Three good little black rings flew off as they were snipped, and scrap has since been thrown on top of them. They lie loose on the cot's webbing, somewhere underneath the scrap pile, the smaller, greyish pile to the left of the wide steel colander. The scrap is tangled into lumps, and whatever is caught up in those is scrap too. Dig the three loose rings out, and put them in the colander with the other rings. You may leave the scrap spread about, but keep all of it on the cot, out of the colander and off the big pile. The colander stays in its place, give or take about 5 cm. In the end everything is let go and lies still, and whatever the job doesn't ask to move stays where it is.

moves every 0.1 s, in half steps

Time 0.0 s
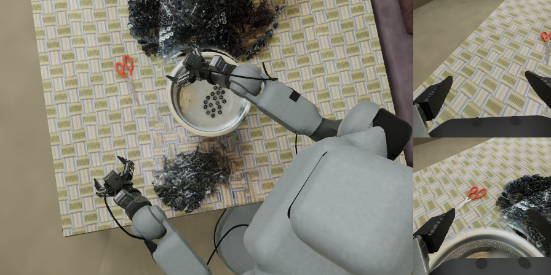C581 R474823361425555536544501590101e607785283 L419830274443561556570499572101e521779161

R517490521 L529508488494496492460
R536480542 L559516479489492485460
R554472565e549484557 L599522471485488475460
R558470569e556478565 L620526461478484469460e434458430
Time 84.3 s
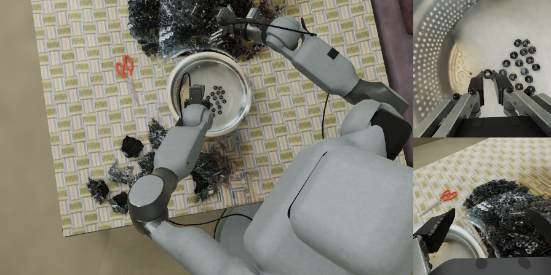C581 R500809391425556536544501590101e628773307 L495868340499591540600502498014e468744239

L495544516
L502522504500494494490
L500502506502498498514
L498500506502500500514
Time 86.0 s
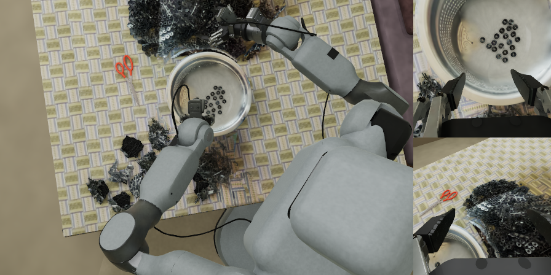C581 R500809391425556536544501590101e628773307 L496846315500595531600501496073e454739218

L519484367478514503526
L519486367478514501514e463428482
L515496367476514501500e468424494
L509504367476514505500
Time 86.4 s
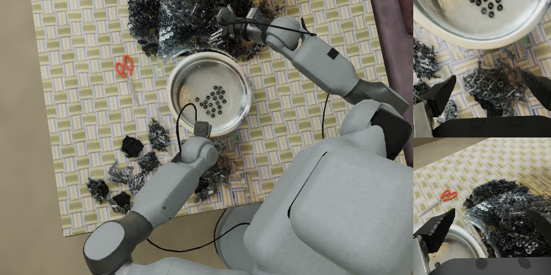C581 R500809391425556536544501590101e628773307 L500844289501599515599501488092e448728213

L511524369480512503500
L517536371484510501500e489480479
L515548371484508501500e493484488
L513552375484508501500
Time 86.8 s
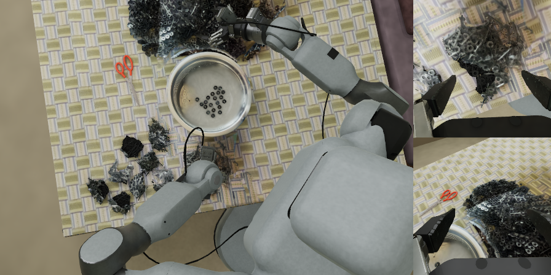C581 R500809391425556536544501590101e628773307 L503852264501600504598500481092e446724210

L507554411488506501500
L507554444492504500500e505508522
L501532478e504498528
L495510490
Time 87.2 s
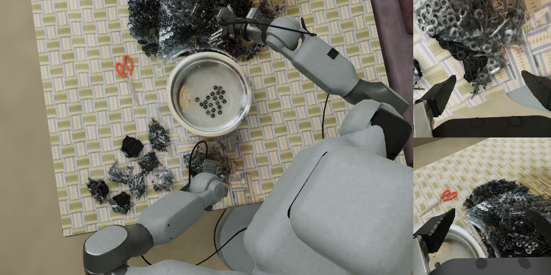C581 R500809391425556536544501590101e628773307 L504860254501600499598499479092e447726212

L496500502
hold
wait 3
L496526502
L494550504502498500500
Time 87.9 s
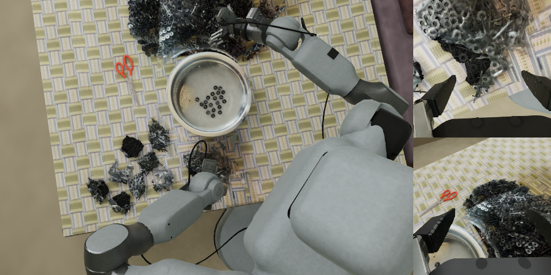C581 R500809391425556536544501590101e628773307 L503863255500600500598500479092e447727213

L496558498e514516539
L500550496e515510547
L496530496
L496516494
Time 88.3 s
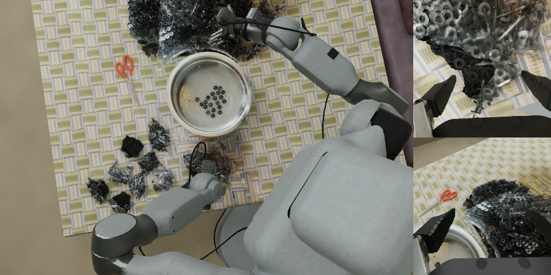C581 R500809391425556536544501590101e628773307 L503870255500600500598500480092e450729219

L502508496498500500468
L502506498500500500468e505494524
L502504498500500500476e503492522
L496502498500502502490
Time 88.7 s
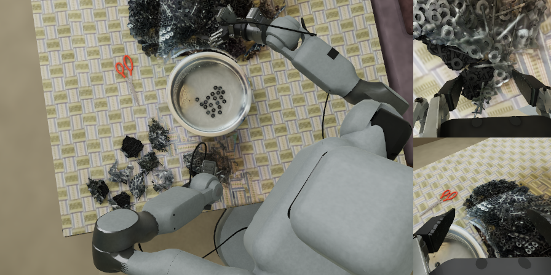C581 R500809391425556536544501590101e628773307 L504871255500600500598500479070e450728221

L498502498500500500491
L498502498500500500492
L498502498500500500493
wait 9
L496472498
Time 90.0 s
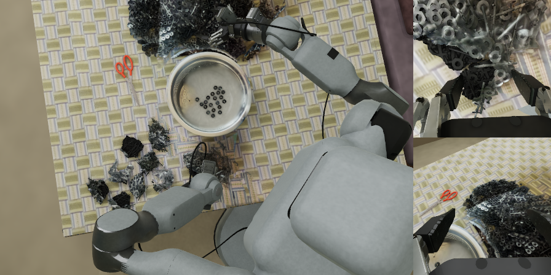C581 R500809391425556536544501590101e628773307 L503870255500600500598500479067e450727220

L494442496
L451438489500498500495
L413450481500494500500
L378486471500492504500e476432465
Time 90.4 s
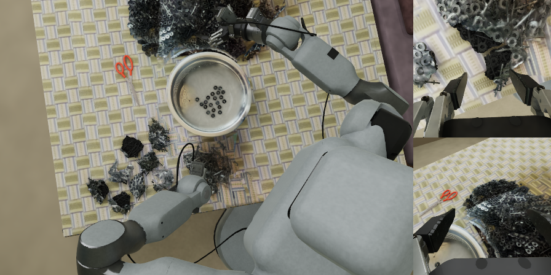C581 R500809391425556536544501590101e628773307 L492861253501600501598499482062e445717215

L500500500500500500500
L500500500500500500500
L514496501502502494500
L474498493
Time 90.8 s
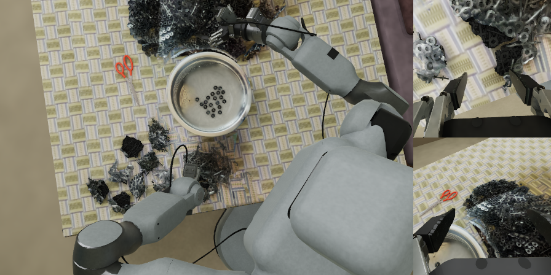C581 R500809391425556536544501590101e628773307 L490861252501600501598500482062e445713215

hold
hold
hold
L506500498498474500513
L510500497498450502513
